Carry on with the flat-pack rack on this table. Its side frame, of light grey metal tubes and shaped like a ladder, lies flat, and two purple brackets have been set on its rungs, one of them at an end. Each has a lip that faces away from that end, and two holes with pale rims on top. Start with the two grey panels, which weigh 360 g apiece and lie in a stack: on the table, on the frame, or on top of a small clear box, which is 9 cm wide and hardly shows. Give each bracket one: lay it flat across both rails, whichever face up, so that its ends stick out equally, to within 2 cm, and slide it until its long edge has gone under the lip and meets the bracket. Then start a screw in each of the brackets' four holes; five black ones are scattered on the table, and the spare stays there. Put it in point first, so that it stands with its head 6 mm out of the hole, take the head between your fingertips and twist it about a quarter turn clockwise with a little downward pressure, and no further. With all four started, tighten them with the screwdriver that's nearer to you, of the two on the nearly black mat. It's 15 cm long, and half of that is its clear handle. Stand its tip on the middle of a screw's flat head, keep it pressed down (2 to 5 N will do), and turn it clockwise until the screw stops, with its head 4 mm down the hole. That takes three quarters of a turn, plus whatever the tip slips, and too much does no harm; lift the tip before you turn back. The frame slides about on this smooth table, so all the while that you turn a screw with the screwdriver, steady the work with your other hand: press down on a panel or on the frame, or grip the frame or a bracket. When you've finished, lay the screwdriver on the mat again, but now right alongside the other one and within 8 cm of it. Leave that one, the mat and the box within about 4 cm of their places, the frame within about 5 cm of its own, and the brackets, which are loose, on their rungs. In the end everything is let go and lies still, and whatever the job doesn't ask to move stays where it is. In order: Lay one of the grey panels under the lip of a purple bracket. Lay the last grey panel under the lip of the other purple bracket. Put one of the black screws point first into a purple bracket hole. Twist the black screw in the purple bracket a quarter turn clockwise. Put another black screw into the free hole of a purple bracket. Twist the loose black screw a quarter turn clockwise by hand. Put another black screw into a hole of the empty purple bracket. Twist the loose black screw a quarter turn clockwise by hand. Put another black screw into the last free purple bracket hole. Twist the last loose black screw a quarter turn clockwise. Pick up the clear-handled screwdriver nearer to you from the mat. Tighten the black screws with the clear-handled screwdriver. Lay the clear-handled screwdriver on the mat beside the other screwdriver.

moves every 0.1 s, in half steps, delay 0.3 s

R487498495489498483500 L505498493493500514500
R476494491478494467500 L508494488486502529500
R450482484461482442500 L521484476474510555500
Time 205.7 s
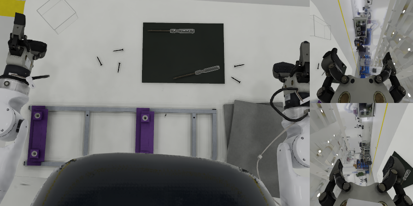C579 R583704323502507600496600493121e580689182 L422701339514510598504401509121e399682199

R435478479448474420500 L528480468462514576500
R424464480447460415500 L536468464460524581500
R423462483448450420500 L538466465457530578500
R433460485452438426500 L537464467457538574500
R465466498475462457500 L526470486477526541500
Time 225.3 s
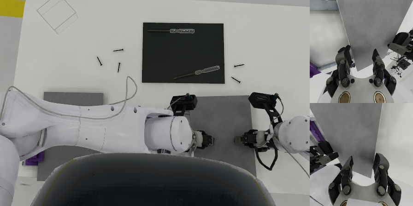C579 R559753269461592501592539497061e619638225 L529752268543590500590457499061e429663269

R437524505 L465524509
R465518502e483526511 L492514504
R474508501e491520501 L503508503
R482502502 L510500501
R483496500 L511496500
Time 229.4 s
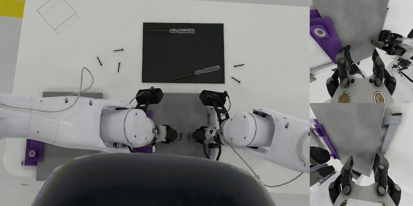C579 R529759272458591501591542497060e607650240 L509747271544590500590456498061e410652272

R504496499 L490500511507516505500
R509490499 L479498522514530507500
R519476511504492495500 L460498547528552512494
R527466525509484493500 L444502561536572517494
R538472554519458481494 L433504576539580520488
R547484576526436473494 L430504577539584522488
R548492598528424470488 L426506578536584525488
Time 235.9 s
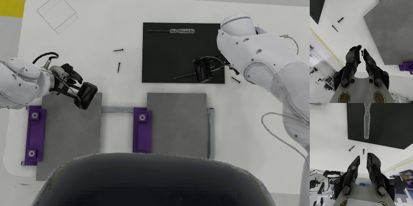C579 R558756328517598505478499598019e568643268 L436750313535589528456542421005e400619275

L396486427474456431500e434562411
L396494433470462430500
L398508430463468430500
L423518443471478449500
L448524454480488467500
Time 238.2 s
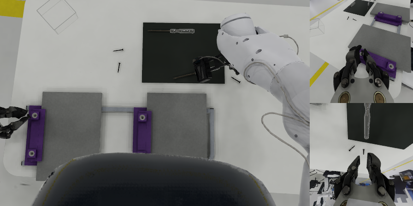C579 R558756328517598505478499598019e568643268 L409746288585537538540500409005e377648247

L503512499
L502508501
L504504499
L503500499500500500514e493500489
L502500501500500500512e492500487
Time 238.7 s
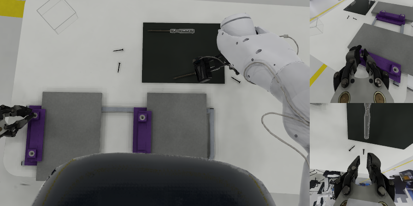C579 R558756328517598505478499598019e568643268 L410749289585537538541500409005e378651247

L497500501493498519508
L498504499484500539500
L500492506479500548500
L505484510482500545500
L511484512481500546500
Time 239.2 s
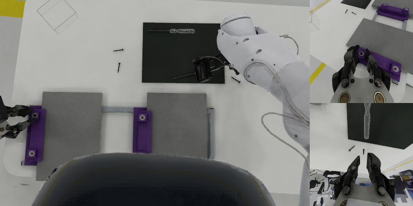C579 R558756328517598505478499598019e568643268 L410752288580548536541500409016e375646245

L507486509482502545500
L512484513481502548500
L505486510481502546500
L511486517482504551500
L506488513484504545500
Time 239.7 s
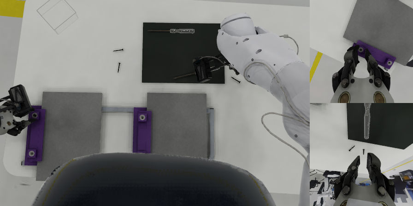C579 R558756328517598505478499598019e568643268 L408753287548585521541499409016e367628241

L519486513485506537500
L504492512483502541500e533512552
L512492515494504523500e521514531
L512496513
L501498504
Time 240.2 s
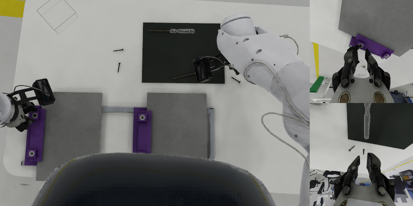C579 R558756328517598505478499598019e568643268 L407751286506600501542499409016e371625248

L502498507
L502498507
L502498507
L502498505
hold
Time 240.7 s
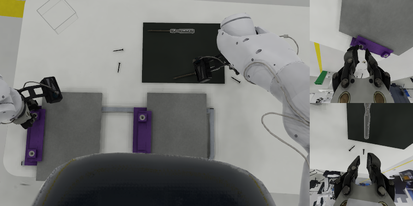C579 R558756328517598505478499598019e568643268 L408751287501600500541500409016e373626252

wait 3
L497502501
L499506502
L499512502
L502518501
L502516501
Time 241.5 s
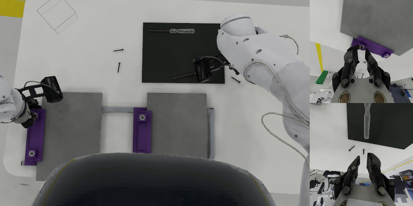C579 R558756328517598505478499598019e568643268 L409751288500600500541500409016e373627252

L502512501
L501506503500500500494
L500504500500500500494
L502504501500500500492
L502504501498500499493
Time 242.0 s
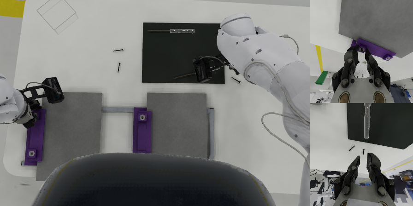C579 R558756328517598505478499598019e568643268 L409754288500600501541500409015e374628253

L501502503498516499495
L502502501500532500495
L502502501500558500500
L502502501500578500500
L502502501500584500504
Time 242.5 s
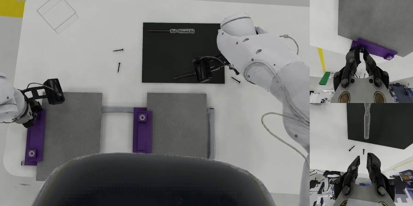C579 R558756328517598505478499598019e568643268 L408755288500600500533500406005e375628254

L502502501500586500500e503498503
L502502501500588500500e501500503
L503502499501586498500
L501502498498584499500
L501502498497584501500
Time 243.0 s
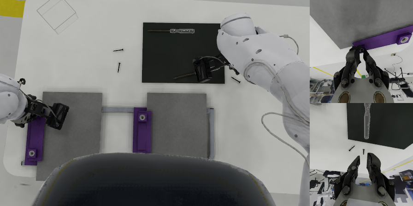C579 R558756328517598505478499598019e568643268 L408755288500600500460500408005e377627256

L501502498500564500500
L501502496500542500500
L499500496500520500500
L499500496
L501500496
